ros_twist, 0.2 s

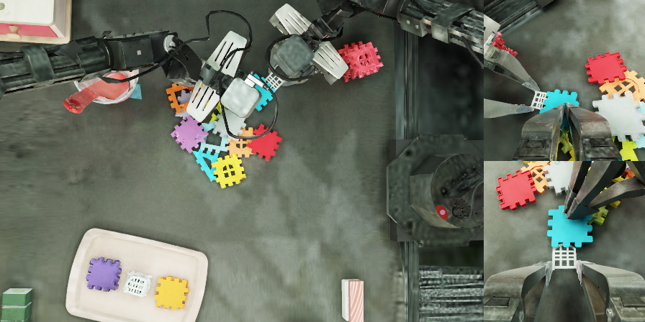R 208 -176 12, -40 38 -83, 70 71 -1, 27. L 168 -123 23, -17 -71 -68, -83 48 -28, 0. Camera 13 3 840, 4 -13 -99, 0 -99 13

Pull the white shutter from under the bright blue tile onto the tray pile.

right_twist: {linear: {x: 0.023, y: -0.021, z: 0.017}, angular: {x: 0.00, y: 0.00, z: 0.00}}
right_gripper: {position: 0.022}
left_twist: {linear: {x: 0.002, y: -0.001, z: 0.009}, angular: {x: 0.00, y: 0.00, z: 0.00}}
left_gripper: {position: 0.000}
